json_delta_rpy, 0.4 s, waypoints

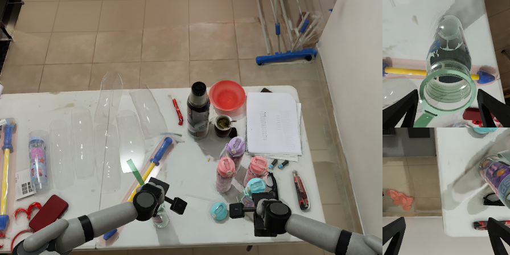R 297 -185 229, -3 -1 -100, 100 -2 -3, 89. L 363 174 216, 6 14 -99, -93 38 -1, 67. Camera 20 31 1354, 48 1 -88, 0 -100 -1

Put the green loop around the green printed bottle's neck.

{"left": {"position": {"x": -3.0, "y": -0.8, "z": -9.9}, "rotation": {"roll": -5.6, "pitch": 2.6, "yaw": -0.1}, "grip": 0.66}}
